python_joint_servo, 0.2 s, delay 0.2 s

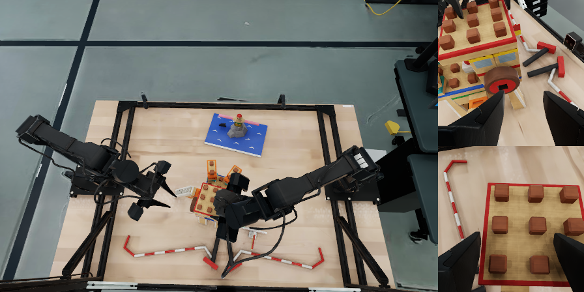R joints 25 111 105 -48 26 29, -136 24 237, 18 66 -73, 97 -23 3, 59. L joints -23 53 44 -27 -2 7, -119 174 228, -30 -75 -58, -89 45 -12, 32. Camera -307 13 1034, 42 1 -91, 2 -100 0
right.servo_j([0.437, 1.929, 1.831, -0.842, 0.453, 0.500])
right.gripper.move(0.059)
left.servo_j([-0.401, 0.918, 0.774, -0.475, -0.032, 0.125])
left.gripper.move(0.032)

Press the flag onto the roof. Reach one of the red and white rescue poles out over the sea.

right.servo_j([0.467, 1.885, 1.832, -0.873, 0.479, 0.533])
right.gripper.move(0.058)
left.servo_j([-0.472, 1.086, 0.922, -0.598, -0.077, 0.209])
